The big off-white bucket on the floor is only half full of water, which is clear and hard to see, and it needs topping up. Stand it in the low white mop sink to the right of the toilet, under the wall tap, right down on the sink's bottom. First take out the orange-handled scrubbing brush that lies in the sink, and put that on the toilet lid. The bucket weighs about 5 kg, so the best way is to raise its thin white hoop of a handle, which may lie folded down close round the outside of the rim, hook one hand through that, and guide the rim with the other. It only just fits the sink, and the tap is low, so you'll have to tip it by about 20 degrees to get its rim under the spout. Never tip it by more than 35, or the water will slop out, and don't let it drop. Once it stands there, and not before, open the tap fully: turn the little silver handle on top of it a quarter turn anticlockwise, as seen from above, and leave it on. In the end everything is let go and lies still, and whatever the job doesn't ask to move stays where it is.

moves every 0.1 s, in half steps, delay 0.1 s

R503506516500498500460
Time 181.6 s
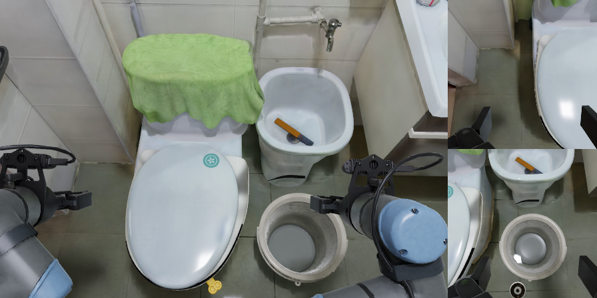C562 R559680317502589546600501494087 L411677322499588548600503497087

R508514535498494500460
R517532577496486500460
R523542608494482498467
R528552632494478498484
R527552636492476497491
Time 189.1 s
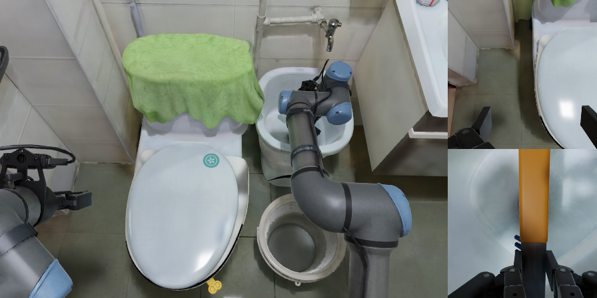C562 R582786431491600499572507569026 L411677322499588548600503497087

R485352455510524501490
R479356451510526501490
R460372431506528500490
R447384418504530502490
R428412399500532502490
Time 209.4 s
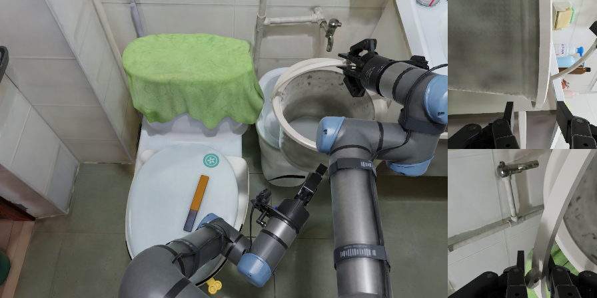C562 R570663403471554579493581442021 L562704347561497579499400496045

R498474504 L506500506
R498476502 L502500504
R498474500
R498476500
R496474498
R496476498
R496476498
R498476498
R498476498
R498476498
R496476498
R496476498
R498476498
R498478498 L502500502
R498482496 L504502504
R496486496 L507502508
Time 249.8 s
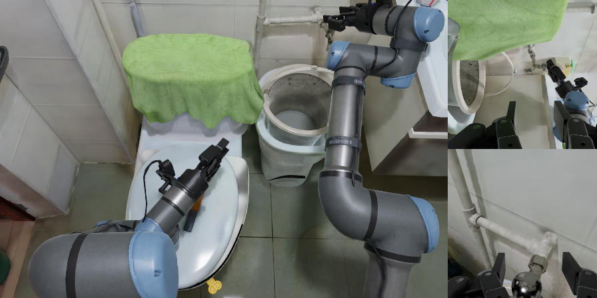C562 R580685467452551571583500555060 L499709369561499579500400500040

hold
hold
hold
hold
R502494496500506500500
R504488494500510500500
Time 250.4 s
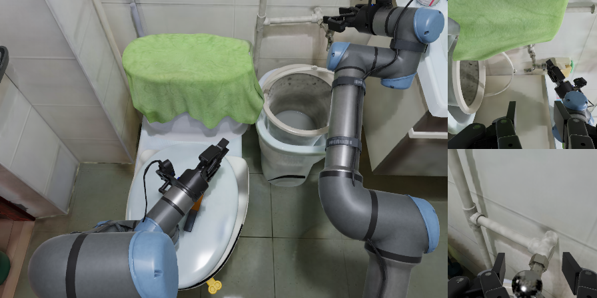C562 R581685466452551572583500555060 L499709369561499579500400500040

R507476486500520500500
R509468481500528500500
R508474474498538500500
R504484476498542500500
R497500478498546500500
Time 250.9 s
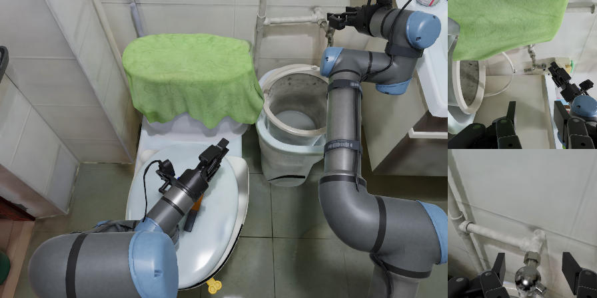C562 R583680463468551580593500537060 L499709369561499579500400500040

R495506478498548500500
R495510480498550500500
R493508482498550500500
R495508486500550500500
R493506488500550500500
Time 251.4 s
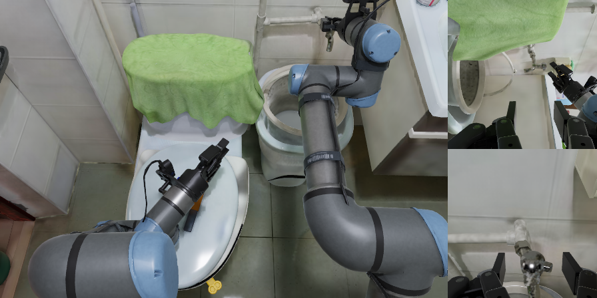C562 R582681458501553585600500499060 L499709369561499579500400500040

R494506494500548500500
R492504495498548500500
R494504500498548500500
R494502504500550500500
R494506506500550500500
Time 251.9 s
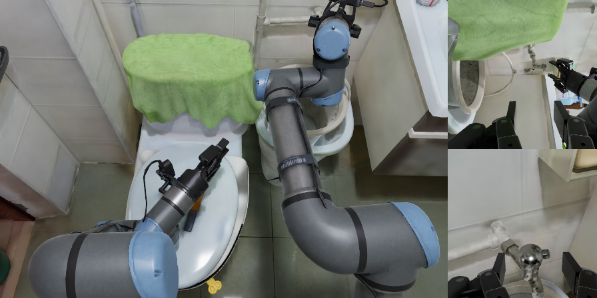C562 R581682456534553578592500460060 L499709369561499579500400500040

R492508507500550500500
R492508505500544500500
R494508506500540500500
R496506504498528500500
R496506504498518500500
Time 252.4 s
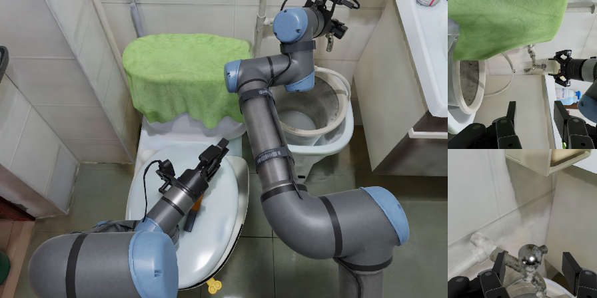C562 R580682457560553560570500429060 L499709369561499579500400500040

R496506504498508500500
R498506502
R498506502
R498506502
R498504502
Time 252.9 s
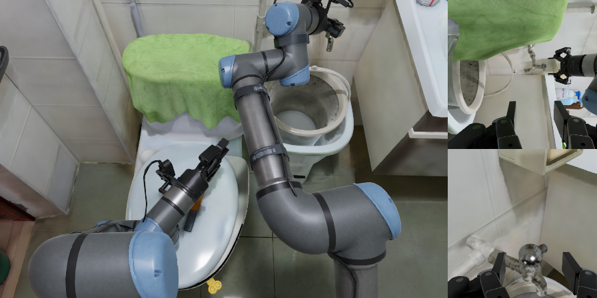C562 R580683458562553557568500426060 L499709369561499579500400500040

R498504502
R498506502
R498506502
hold
hold
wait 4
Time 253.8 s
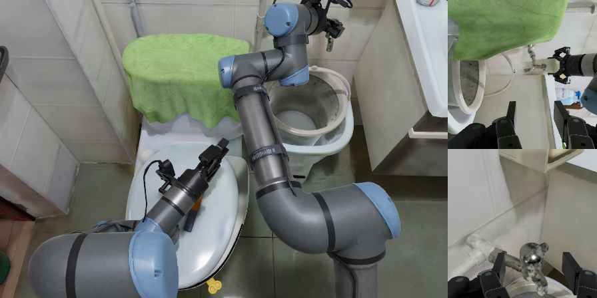C562 R580683458562553557568500426060 L499709369561499579500400500040

hold
R504504504502498500477
R507508508502498498477
R511512511500498498477
R515514511498500500493
R513510511
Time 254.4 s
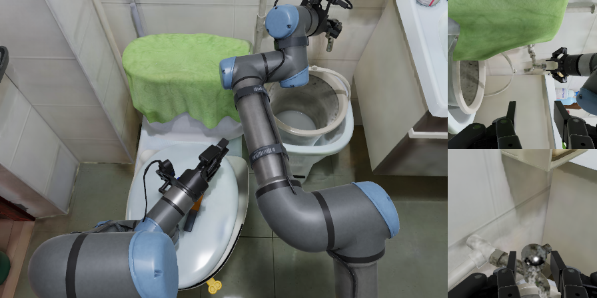C562 R581684459562553558568500427037 L499709369561499579500400500040

R511510509
R508508507
R508504505
R508504507
R508504505
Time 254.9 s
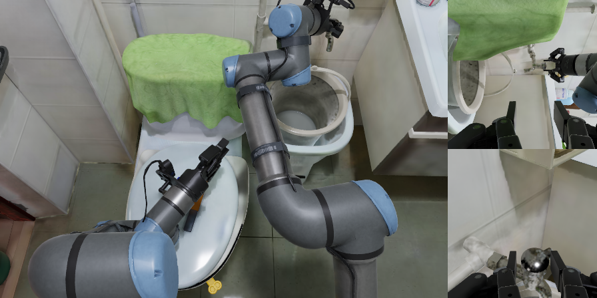C562 R583686461562553558568500427037 L499709369561499579500400500040

R508504505
R508504505
R508506507
R508508507
R510510507
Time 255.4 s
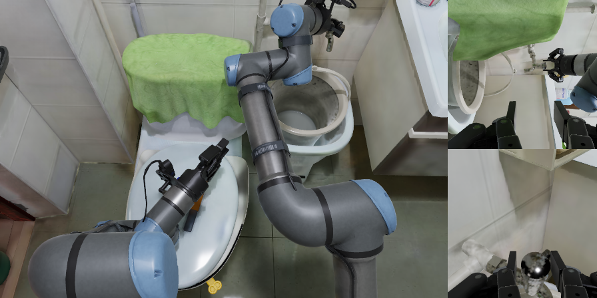C562 R584687462562553558568500427037 L499709369561499579500400500040

R512510507
R513510509
R513510511
R511508511502496500500
R509508511502492500500
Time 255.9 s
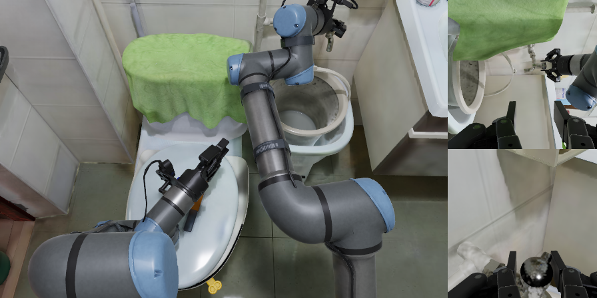C562 R586689465562553558569500427037 L499709369561499579500400500040

R504504506500484500500
R500500504500478500500
R496498504500468500500
R496494504500464500500
R494494504500460500500
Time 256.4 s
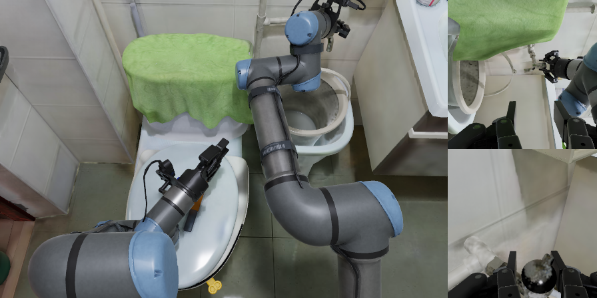C562 R586691466549553569582500442037 L499709369561499579500400500040

R494494502500460500500
R494494502500460500500
R494494502500460500500
R492494501502460500500
R492494499502460500500
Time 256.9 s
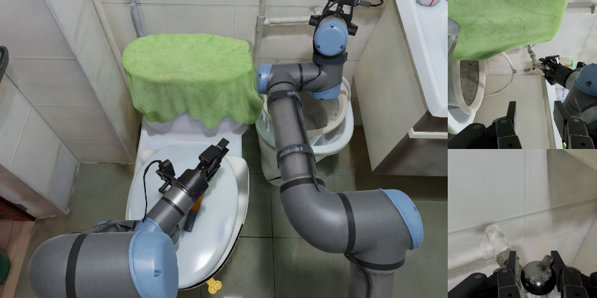C562 R584691467525553581596500471037 L499709369561499579500400500040

R492494499500460500500
R490494499500458500500
R490494499500458500500
R490498499502458500500
R490498499500462500500
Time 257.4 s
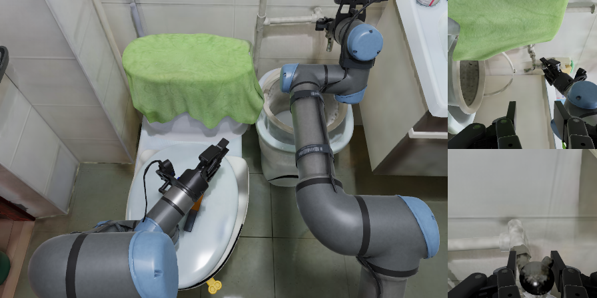C562 R582690467500553585600500500037 L499709369561499579500400500040

R492498499500464500500
R492498499500466500500
R492500497500468500500
R494500498500472500500
R494500498500476500500
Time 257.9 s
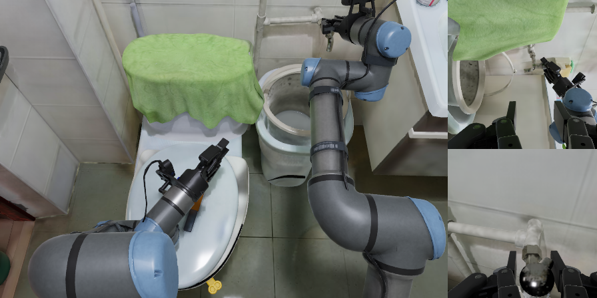C562 R580690467475553581596500529037 L499709369561499579500400500040

R494500500500480500500
R494500498500482500500
R494500500500486500500
R494500498502488500500
R494500500500494500500
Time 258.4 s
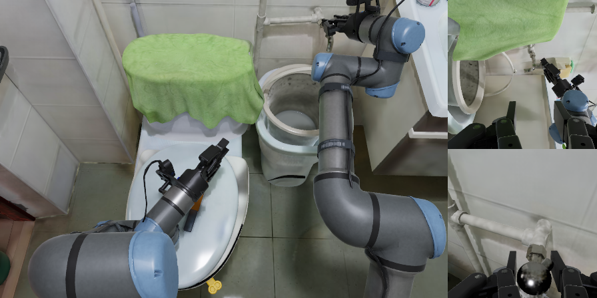C562 R580690467466553578592500540037 L499709369561499579500400500040

R494500500
R494500500
R494500500
R494500500
R494500500
R494500500
R494500500
R494500500
R494500500
R494500500
R494500500
R494500500
R494500500500498500523
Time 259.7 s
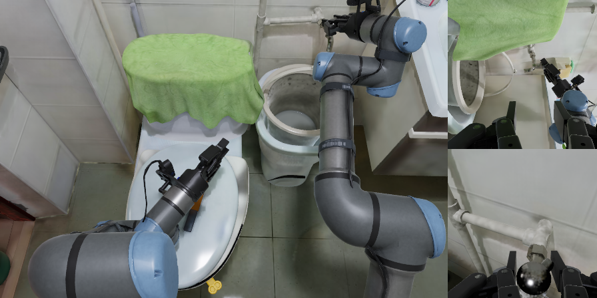C562 R580690467465553577591500542037 L499709369561499579500400500040

R494500500500498500523
R494500500500498500523
R500500500500500500510
hold
hold
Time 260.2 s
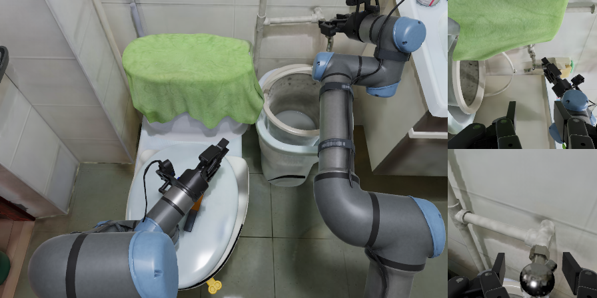C562 R579690467464553577591500542060 L499709369561499579500400500040

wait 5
R509490485500508500500
R516480469500514500500
R515460447502526500500
R510446439502532500500
R500446434502536500500
R494448437502536500500
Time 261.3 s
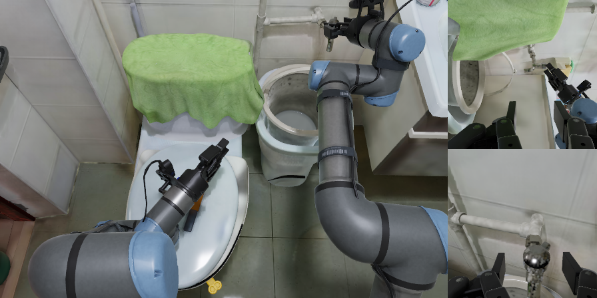C562 R582684458478553582596500526060 L499709369561499579500400500040

R489456445502534500500
R489458451500530500500
R492470465500522500500
R496478476500514500500
R499490488502506500500
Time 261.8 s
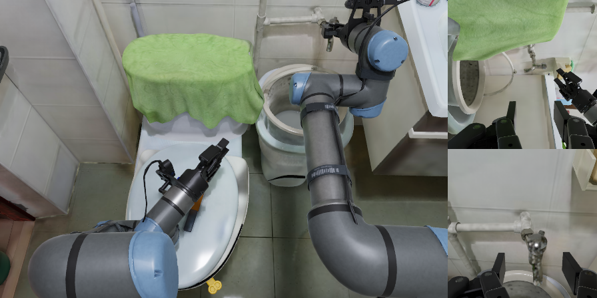C562 R580676447497553585600500503060 L499709369561499579500400500040

R498492494
R498496498
R498494498
R500494498
R500494498
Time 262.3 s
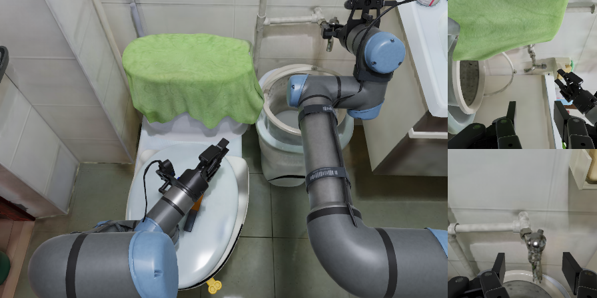C562 R580676446499553585600500502060 L499709369561499579500400500040

hold
hold
hold
hold
hold
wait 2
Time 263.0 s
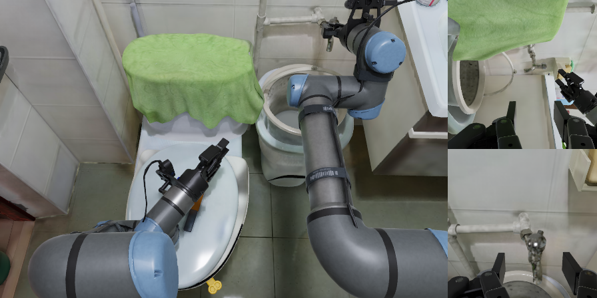C562 R580675446499553585600500502060 L499709369561499579500400500040

hold
hold
hold
hold
hold
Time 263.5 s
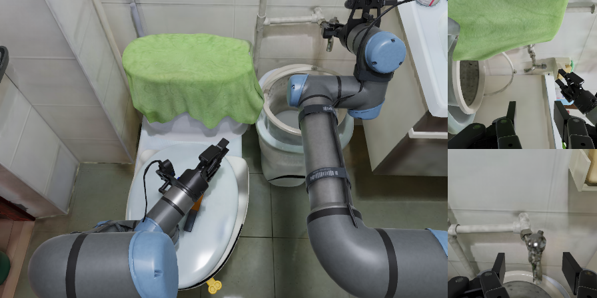C562 R580675446499553585600500502060 L499709369561499579500400500040

hold
hold
hold
hold
hold
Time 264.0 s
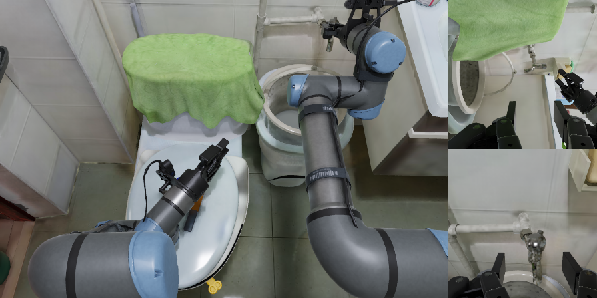C562 R580675446499553585600500502060 L499709369561499579500400500040

done
